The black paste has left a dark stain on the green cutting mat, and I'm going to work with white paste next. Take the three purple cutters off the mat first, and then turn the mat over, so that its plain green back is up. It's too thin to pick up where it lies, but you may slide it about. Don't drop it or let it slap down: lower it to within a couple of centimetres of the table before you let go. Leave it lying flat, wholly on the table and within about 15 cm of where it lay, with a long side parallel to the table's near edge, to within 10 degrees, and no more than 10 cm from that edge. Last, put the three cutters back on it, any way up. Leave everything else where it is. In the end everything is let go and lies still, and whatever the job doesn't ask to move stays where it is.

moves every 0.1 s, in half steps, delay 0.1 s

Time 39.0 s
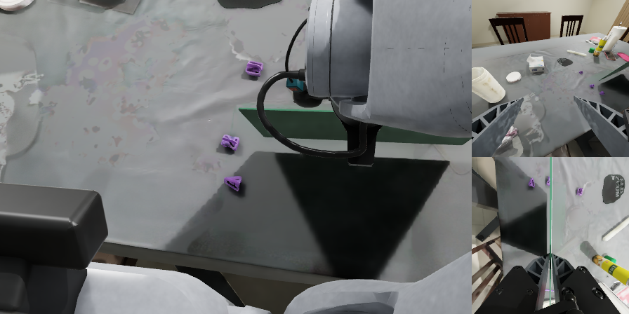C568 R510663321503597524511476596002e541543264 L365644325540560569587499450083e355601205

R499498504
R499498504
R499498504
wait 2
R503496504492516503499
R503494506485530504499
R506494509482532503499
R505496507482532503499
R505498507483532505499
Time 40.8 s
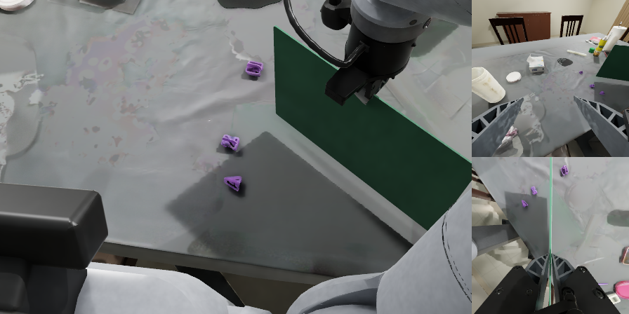C568 R511661325490599490570514570002e539547275 L365644325540560569587499450083e355601205

R505512505484534517499
R505512503487532518499e499512516
R505514503487532520499e497510517
R509516505489532518499
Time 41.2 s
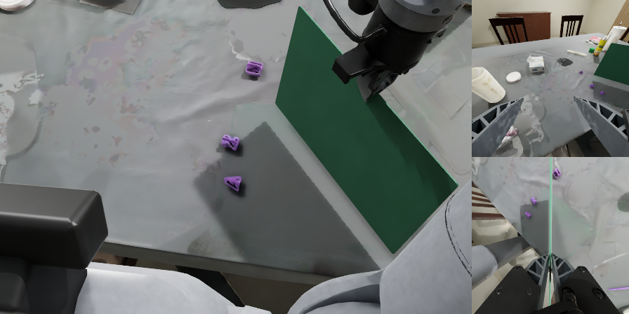C568 R512663326474595485581530550002e540550278 L365644325540560569587499450083e355601205

R505518505489532518499
R503518504489532520499
R503520504491532522499
R502518502493526519499e511518508
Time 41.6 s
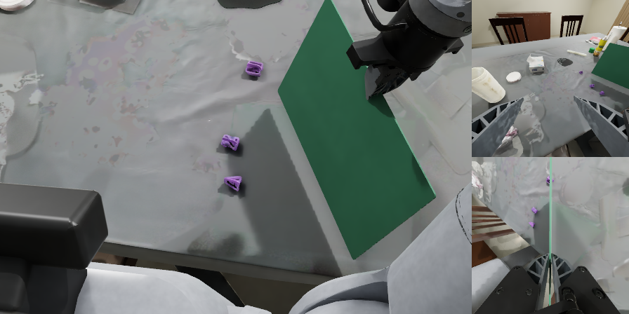C568 R512666328458590486585544529002e543554280 L365644325540560569587499450083e355601205

R502514502496520515499e504512510
R502514502496516511499
R500512502496516513499
R501518504497524519499
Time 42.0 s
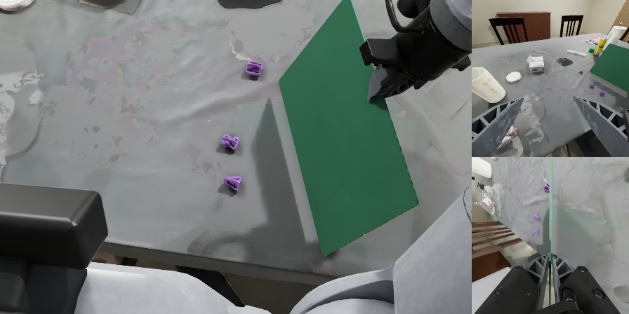C568 R513669329448585491583553516002e546558281 L365644325540560569587499450083e355601205

R503522506498530523499
R505528503496530523499
R503530506498530525499
R500520502499518516499
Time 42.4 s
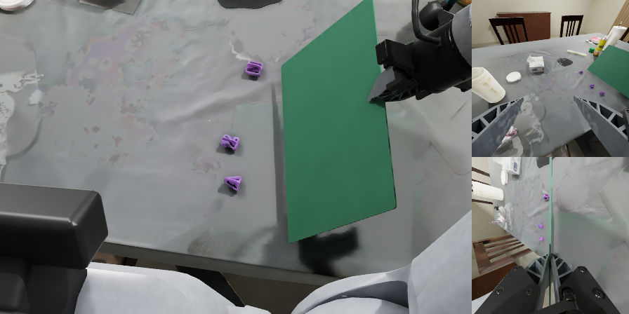C568 R513673331435576501576565500002e552564280 L365644325540560569587499450083e355601205

R502520498498512512499
R498522502500512512499
R500530502500514514499
R498530502500514514499
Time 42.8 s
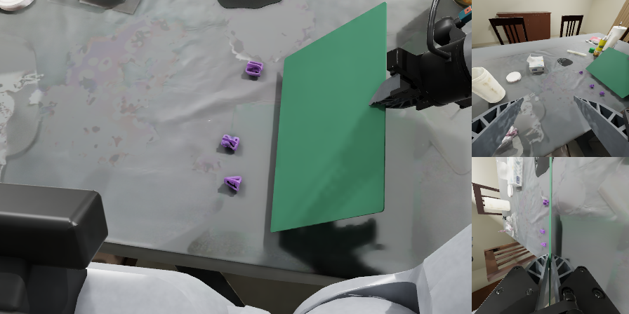C568 R513677331429570508570571493002e556570280 L365644325540560569587499450083e355601205

R500526500500512512499
R506524497499506506499
R512524498
R514524498
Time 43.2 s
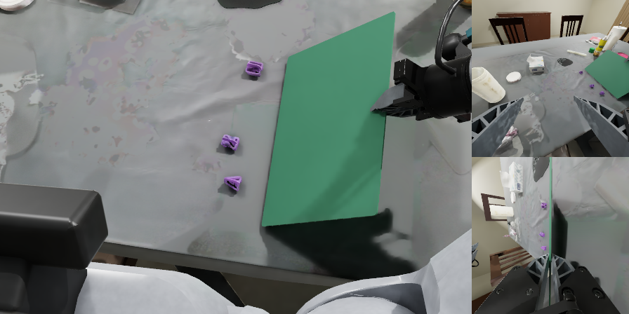C568 R514683332426566512566575489002e558575281 L365644325540560569587499450083e355601205

R514526496
R515530494
R517530491
R517528491
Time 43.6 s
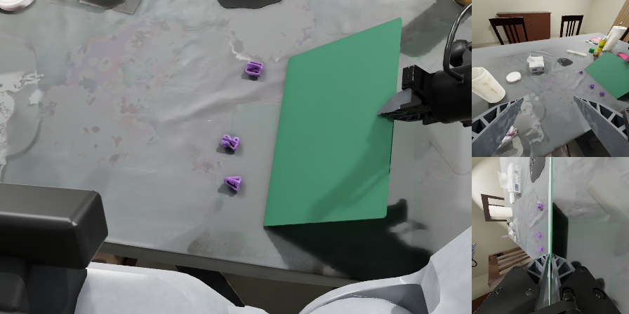C568 R517687332426566513565575490003e559579282 L365644325540560569587499450083e355601205

R517530491
R519534491
R518536489
R518534489
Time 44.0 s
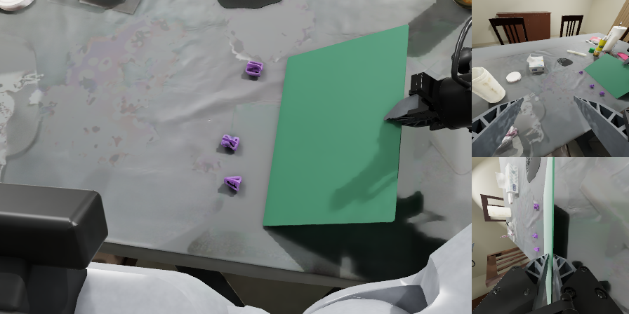C568 R520691332425565513564576490005e559583283 L365644325540560569587499450083e355601205

R518534489
R518532489
R518534489
R518536489
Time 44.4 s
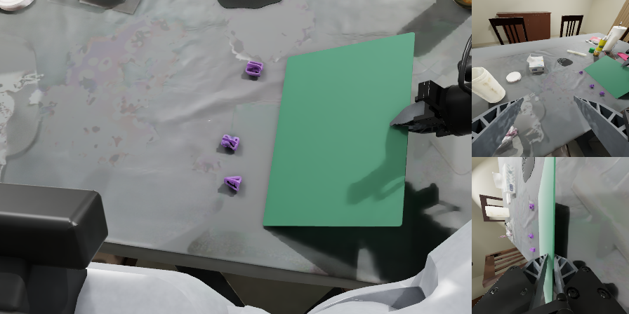C568 R522696331425565513564576490007e559588285 L365644325540560569587499450083e355601205

R518538487e504530501
R518538487e504532499
R516538487
R516534487
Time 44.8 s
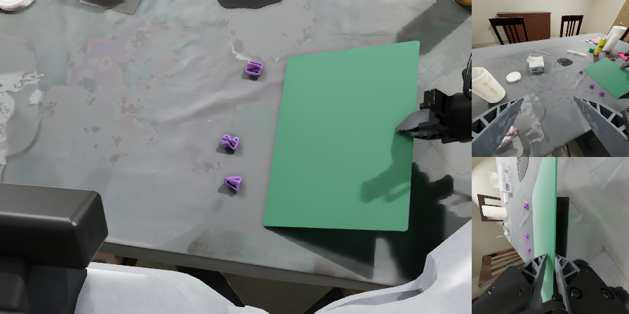C568 R525702331425565513564576490010e560593285 L365644325540560569587499450083e355601205

R514534488
R515536490
R513540490
R512540488
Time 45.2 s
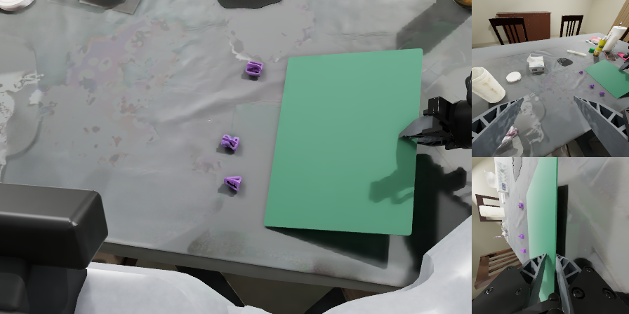C568 R527707331425565513564576490013e559598287 L365644325540560569587499450083e355601205

R512538488
R510532488
R509524491
R507518491
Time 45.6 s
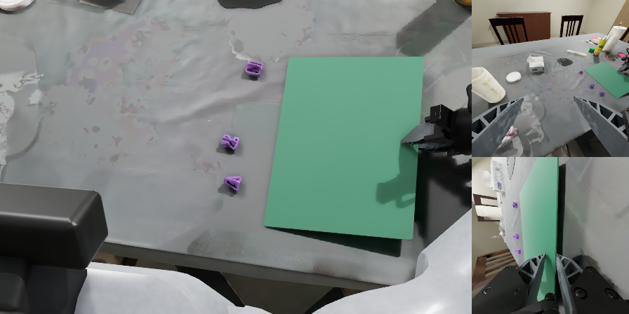C568 R528712330425565513564576490015e558602288 L365644325540560569587499450083e355601205

R511504490498500498520
R517492489498500498520
R519484493498502500534
R514480496500502502521
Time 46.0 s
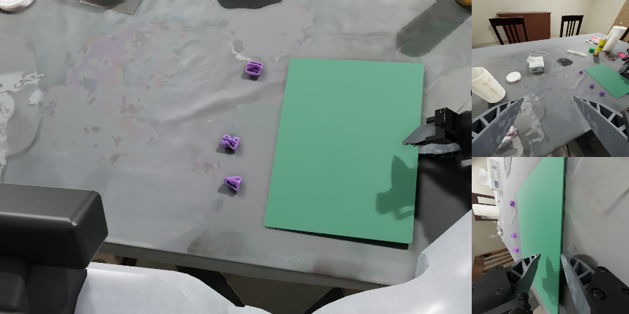C568 R530712329426566512565575490037e559602287 L365644325540560569587499450083e355601205

R517452493500500500519
R521424493498500500510
R515444504500502502505
R505480505e510490484
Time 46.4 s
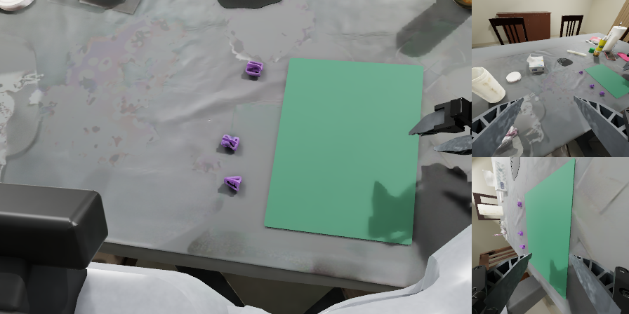C568 R533702328426566512565575490061e561595284 L365644325540560569587499450083e355601205

R499500496e506502489
hold
R501502496
R501502494
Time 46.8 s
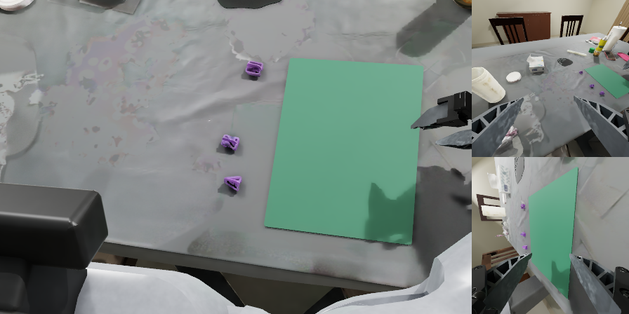C568 R534701329425565512565576490061e562594282 L365644325540560569587499450083e355601205

R499502496
hold
hold
hold
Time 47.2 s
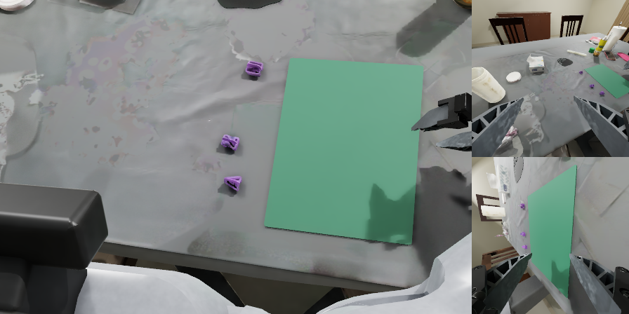C568 R534701328425565512565576489061e562594282 L365644325540560569587499450083e355601205

hold
R493498509503496495460
R487494518507490491460
R480490527509486491460
R480490529507484493472
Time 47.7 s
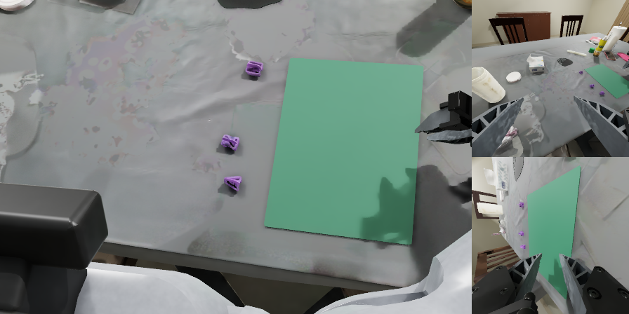C568 R532701330428568511568573493021e561593283 L365644325540560569587499450083e355601205

R483492521505488493487
R485492523507488493500
R483492523507486493500
R482492527509486491500
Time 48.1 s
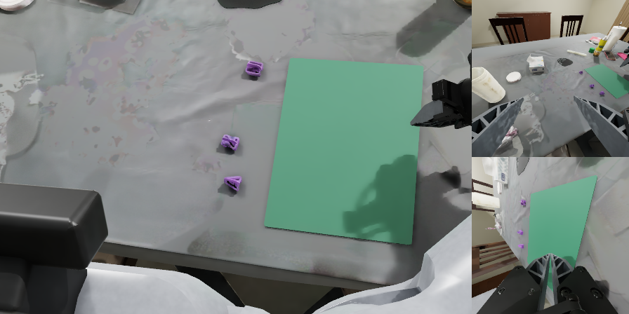C568 R529699334430571507571570502000e558591287 L365644325540560569587499450083e355601205

R482492529509486491500
R483490523507488493500
R485492523507488493500
R485492523507488493500
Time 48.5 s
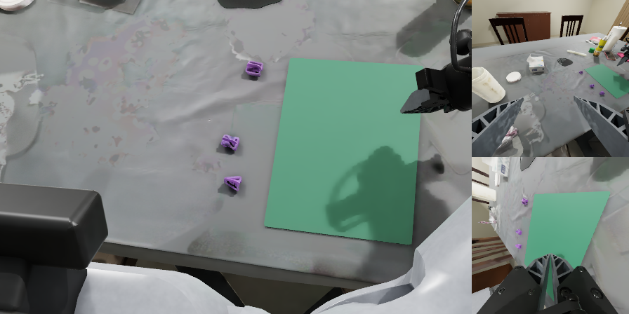C568 R526698338434575504575565511000e555589290 L365644325540560569587499450083e355601205

R485494523507488493500
R487494520505490493500
R489494520505490493500
R491494518505490493500
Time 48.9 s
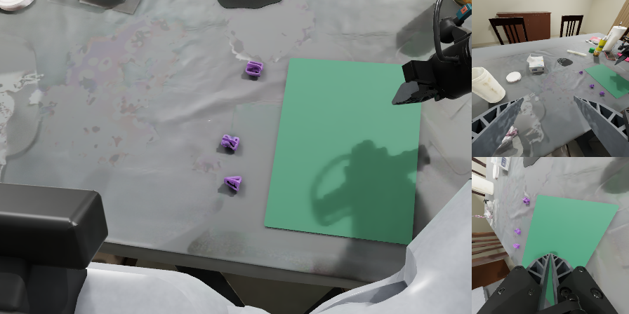C568 R523698342437578502577561519000e553587292 L365644325540560569587499450083e355601205

R492494515505494495500
R492494513504494497500
R492494511504494497500
R492496513503494495500
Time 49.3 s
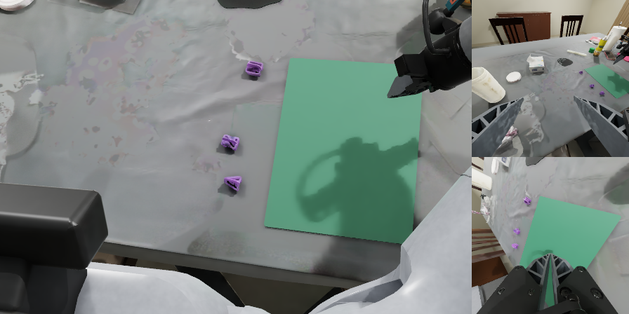C568 R522697344439580501577559524000e551586294 L365644325540560569587499450083e355601205

R494496511503494495500
R494496511504494497500
R496496511504496497500
R494496511504496497500
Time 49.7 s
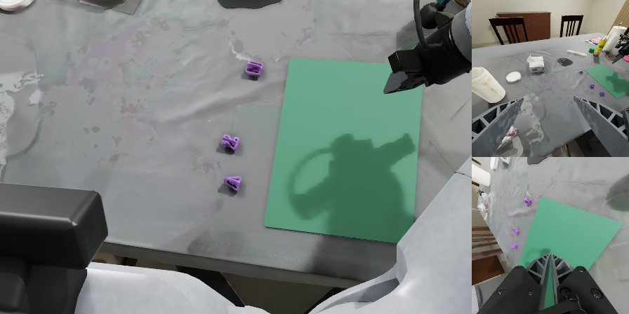C568 R521696345441581500578556527000e549586295 L365644325540560569587499450083e355601205

R493496509504496497500
R495496509502496498500
R495498507502496498500
R495498509502496498500
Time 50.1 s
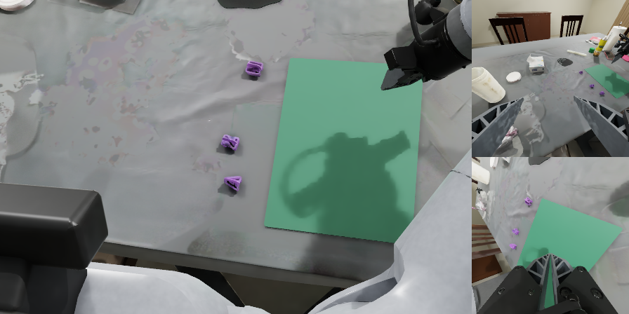C568 R520696347443582500578555530000e549585296 L365644325540560569587499450083e355601205

R495498507504496497500
R495498509504496497500
R495496507502494498500
R495496509502494498500
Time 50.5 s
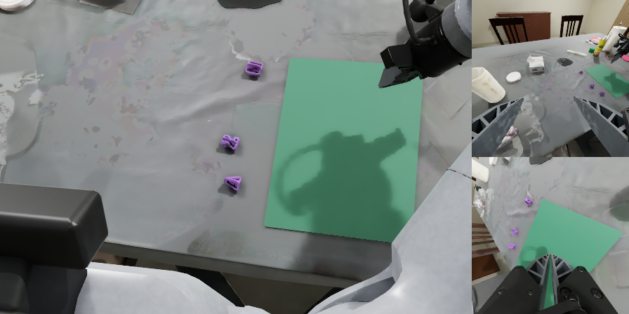C568 R519696348444583500578553532000e548585296 L365644325540560569587499450083e355601205

R495496509
R495498505502498498500
R496500503
R496498503
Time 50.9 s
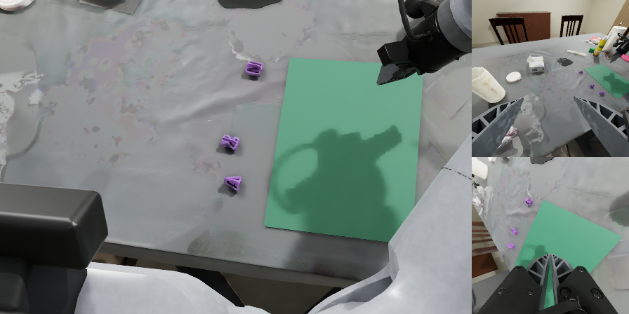C568 R518696349445584499578552534000e547585297 L365644325540560569587499450083e355601205

R499498504
R499498504
R499498504
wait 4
R500504500502496498500e496500503
R498516502502484488500e487504510
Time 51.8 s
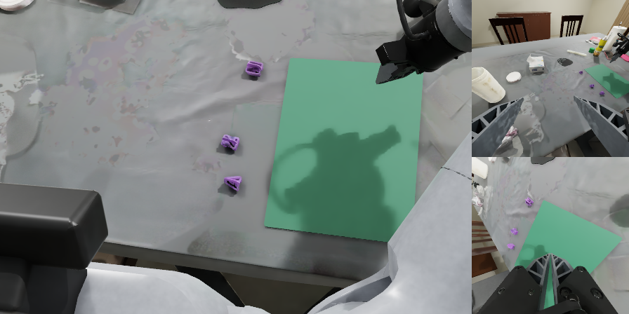C568 R518695349445584499578551535000e546585298 L365644325540560569587499450083e355601205

R499534504504470475500e475510520
R492546513509458468500e464516530
R490552524514448463500e453520536
R480550540520440460500e445524537
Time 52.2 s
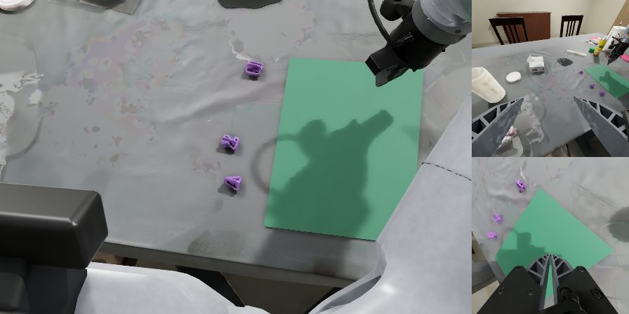C568 R519702352464593494575533557000e541587302 L365644325540560569587499450083e355601205

R468546554522436460500e439528538
R450540567525438466500e437532534
R437534573528440471500e438532530
R428526568526444476500e443530523
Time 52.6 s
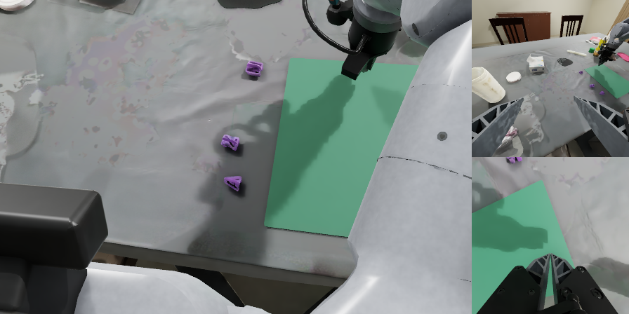C568 R513711364493600502547501588000e529592309 L365644325540560569587499450083e355601205

R426518558523454482500e450526518
R436512545518466489500e461520512
R459506525511480492500e477512506
R483504509506492497500e492506503
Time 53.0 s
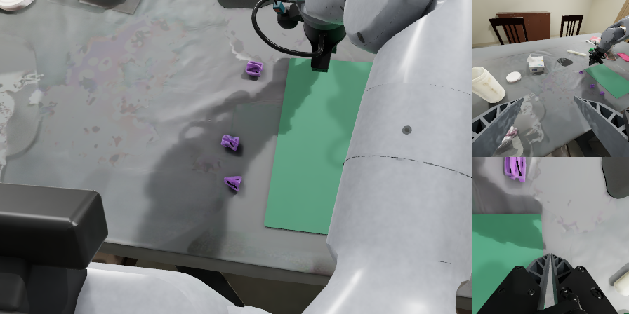C568 R501713376502598517518482597000e520596312 L365644325540560569587499450083e355601205

hold
R504504497
R504502497
R504502497
R504502497
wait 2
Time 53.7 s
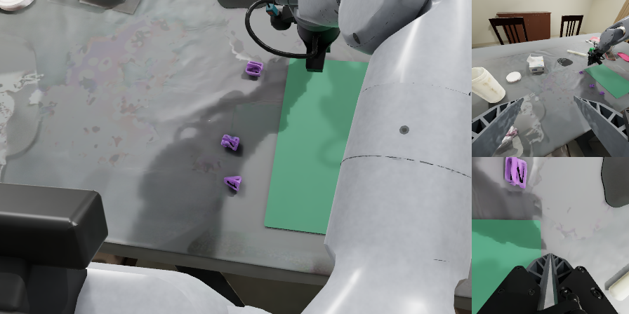C568 R499714377503598519516481597000e520597312 L365644325540560569587499450083e355601205

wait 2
R500502500
R500506498
R498508498
R498504498
R498504500
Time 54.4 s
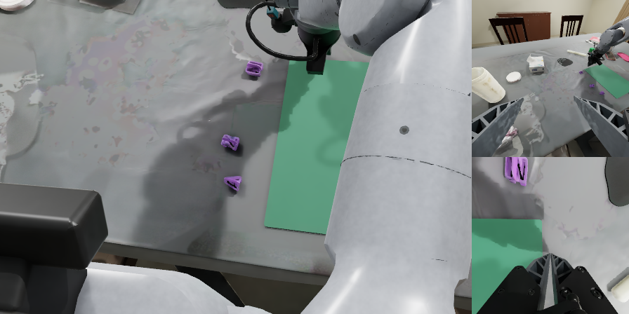C568 R499715376503598519516481597000e520597312 L365644325540560569587499450083e355601205

R498506500
R498504500
R496504501
R496506503
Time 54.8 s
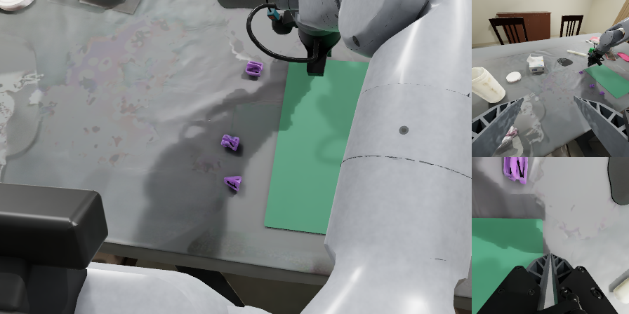C568 R499716376503598519516481597000e520598312 L365644325540560569587499450083e355601205

R496504501
R496504501
R500500500
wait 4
R498502500
R496504501
R494504491
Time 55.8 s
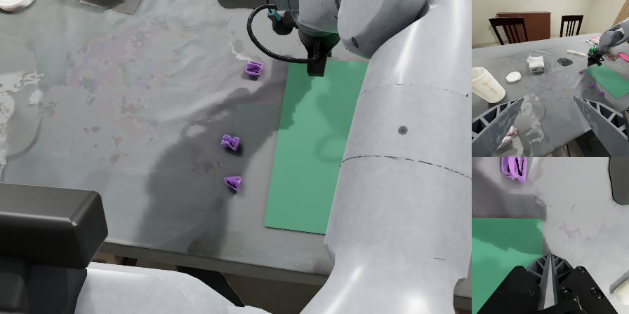C568 R499716376503598519516480597000e519599312 L365644325540560569587499450083e355601205

R493504481498498500500
R491504471496496501500
R493504471
R495504470498496500500
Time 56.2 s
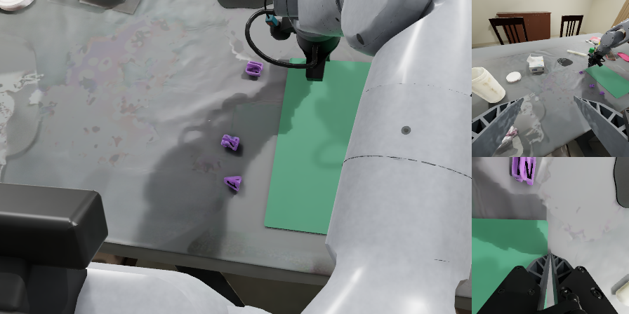C568 R498716374503598520514480597000e520597312 L365644325540560569587499450083e355601205

R495504470
R495504468498496500500
R495504468
R497504470498496498500
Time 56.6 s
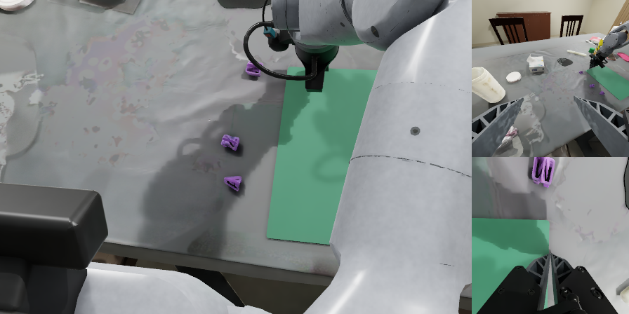C568 R498716369502598520511480597000e522595311 L365644325540560569587499450083e355601205

R497504470
R497504470498496500500
R497504468
R497504470498496500500
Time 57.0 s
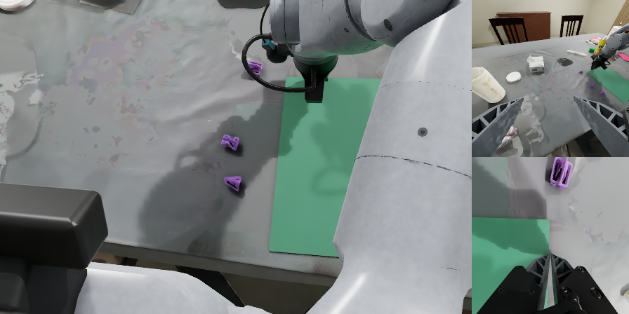C568 R497716365502598520509479597000e524593311 L365644325540560569587499450083e355601205

R497504468
R497504470496496499500
R497504470
R497504470498496500500
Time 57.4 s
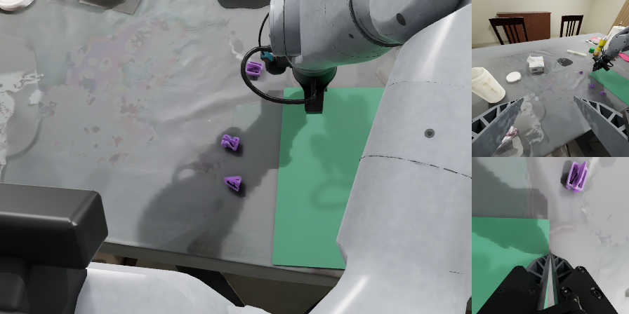C568 R496716360501598520506480598000e525591310 L365644325540560569587499450083e355601205

R497504468
R497504468498496500500
R497504468
R497504470498498498500
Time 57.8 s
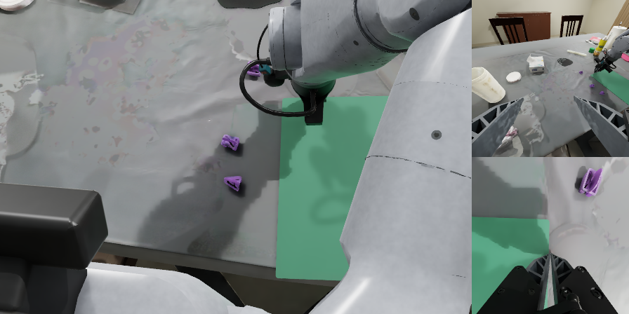C568 R495716356500598520503480598000e527590309 L365644325540560569587499450083e355601205

R497504470496496499500
R497504468
R497504468498496500500
R497504468
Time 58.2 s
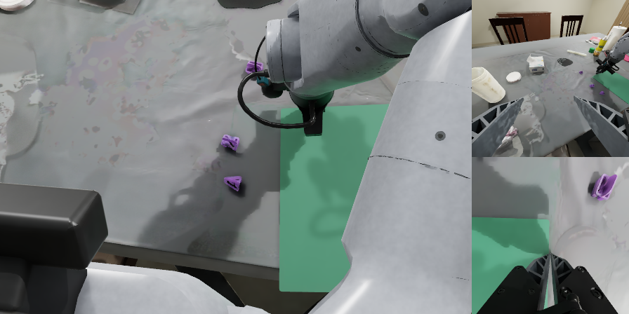C568 R494716351500598520501480598000e528589309 L365644325540560569587499450083e355601205

R499502468498496500500
R500504474
R499504482
R500488488
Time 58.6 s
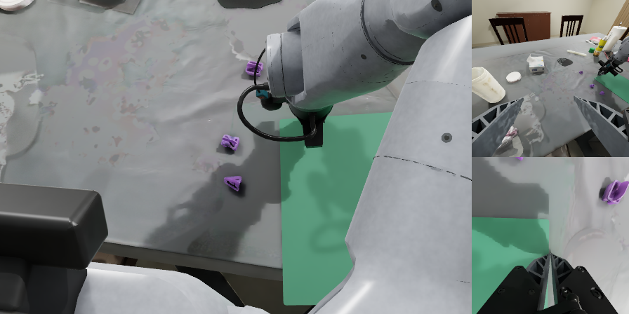C568 R494716347499598520498480598000e529587308 L365644325540560569587499450083e355601205

R500472490
R502460477512500500500
R501458457526500500500
R500462435526502500500
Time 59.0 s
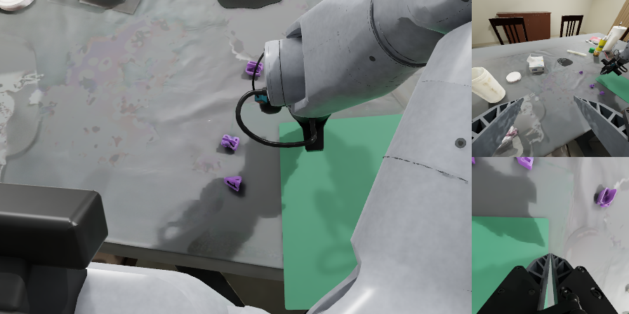C568 R494711343500596527498473596000e533584306 L365644325540560569587499450083e355601205

R500462435525502502500
R500462435525500502500
R502464437527500502500
R500466435527500502500
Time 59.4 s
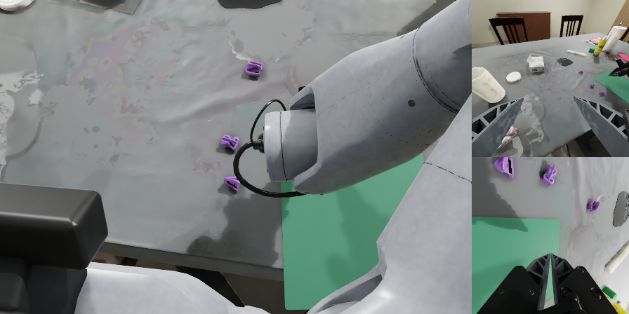C568 R494702332499588547498453588000e542583300 L365644325540560569587499450083e355601205

R501470431524502500500
R501486453510502500500e510518496
R500502476e495498505
hold
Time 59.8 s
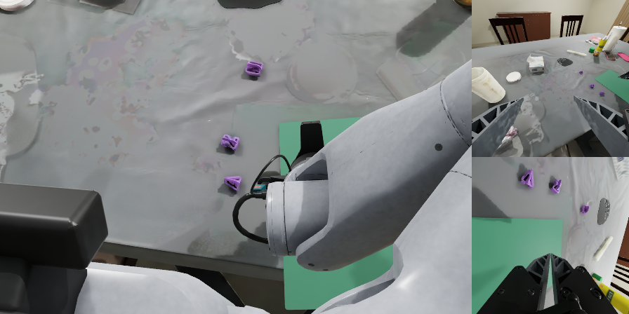C568 R494698322499581558499442581000e548588297 L365644325540560569587499450083e355601205

hold
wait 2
R505508491e506510497
R520530462e520536489
R540556419496502499500e540568473
